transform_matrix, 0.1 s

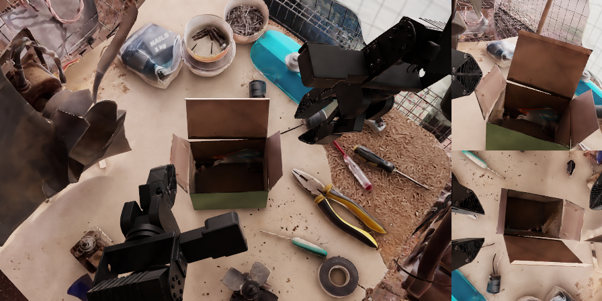R 441 -120 188, 7 40 -91, 100 -4 6, 33. L 401 110 167, 78 -16 -61, -63 -19 -75, 0. Camera 168 54 831, 36 -6 -93, -16 -99 0
right matrix: 0.015 0.997 0.069 0.441 0.915 -0.042 0.400 -0.120 0.402 0.057 -0.914 0.188; gripper: 0.033
left matrix: -0.002 -0.628 0.778 0.401 -0.969 -0.191 -0.157 0.110 0.247 -0.755 -0.608 0.167; gripper: 0.000

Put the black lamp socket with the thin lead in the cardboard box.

right matrix: -0.013 0.998 0.067 0.455 0.916 -0.016 0.402 -0.141 0.402 0.067 -0.913 0.165; gripper: 0.045
left matrix: 0.047 -0.583 0.811 0.384 -0.947 -0.284 -0.149 0.124 0.317 -0.761 -0.565 0.161
